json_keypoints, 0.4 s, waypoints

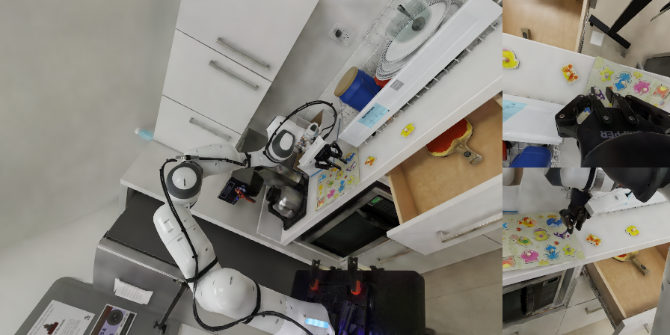R 599 -36 70, -7 0 -100, -48 87 3, 32. Camera -26 -774 567, 49 86 -16, 31 -34 -89
{"arm": {"points": [607.5, -36.3, 190.0, 611.5, -58.9, 69.4, 586.5, -13.6, 71.2]}}

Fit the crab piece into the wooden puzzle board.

{"arm": {"points": [619.2, -108.0, 176.7, 622.5, -135.0, 56.9, 595.1, -91.0, 57.5]}}
